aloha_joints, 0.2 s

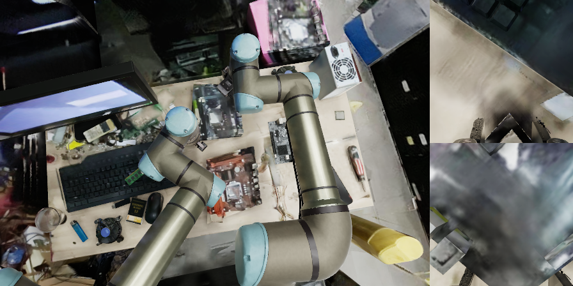R joints 95 -34 48 -105 -91 51, 818 -111 32, 0 -1 -100, 71 71 0, 61. L joints 57 -56 89 -124 -90 9, 626 56 33, 0 0 -100, 66 75 1, 42. Camera 505 -29 907, 12 0 -99, 0 -100 0
[0.986, -0.979, 1.561, -2.159, -1.578, 0.155, 0.48, 1.659, -0.589, 0.839, -1.829, -1.586, 0.884, 0.69]

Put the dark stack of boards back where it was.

[0.985, -0.970, 1.564, -2.173, -1.578, 0.153, 0.73, 1.657, -0.578, 0.836, -1.828, -1.577, 0.882, 0.93]
